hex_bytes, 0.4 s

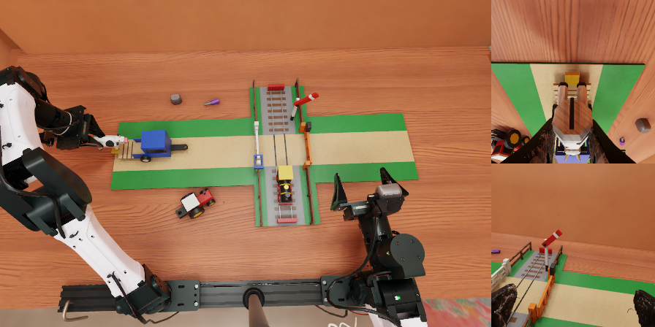R 256 612 190, -12 5 99, 99 -5 12, 96. L -390 693 318, 33 94 5, -6 -3 100, 29. Camera 795, 0 94 34, 100 0 0

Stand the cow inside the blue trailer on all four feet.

80080080080080080000E74F7E985E7FF7F9805D02
